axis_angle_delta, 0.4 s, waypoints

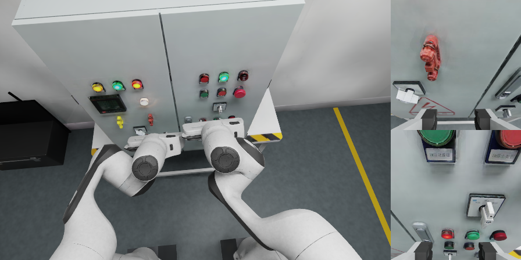R 448 -87 458, 74 1 -68, 3 -100 1, 44. L 446 107 385, 68 -2 -73, -1 -100 2, 37. Camera 68 -13 1174, 44 -2 -90, -9 -100 -2

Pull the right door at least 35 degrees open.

right position: 2.7 7.5 -8.0; rotation: 0.10 0.88 -0.47 3.7; gripper: 4.5
left position: 0.8 13.6 3.1; rotation: 0.61 -0.78 0.12 2.3; gripper: 3.9
